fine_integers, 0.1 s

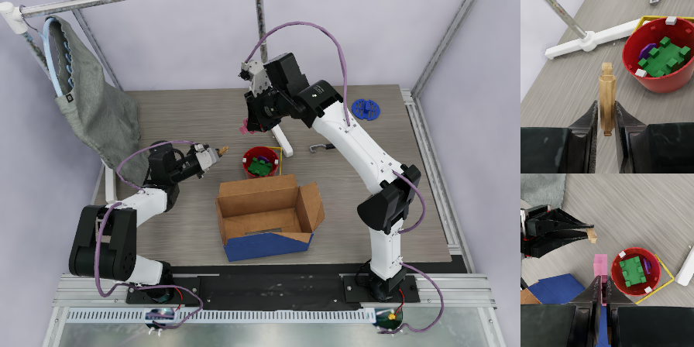R 366 48 287, 40 66 -64, 74 -64 -20, 5. L 368 155 148, 59 -78 -18, -75 -46 -47, 14. Camera -175 17 950, 51 1 -86, -1 -100 -2
36560,4849,28660,-22840,-9104,-9195,485,36781,15464,14836,16895,-14506,18113,1420

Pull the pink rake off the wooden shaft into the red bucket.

36789,5391,22993,-23766,-11080,-8073,0,33010,15453,15969,16258,-16481,16193,0
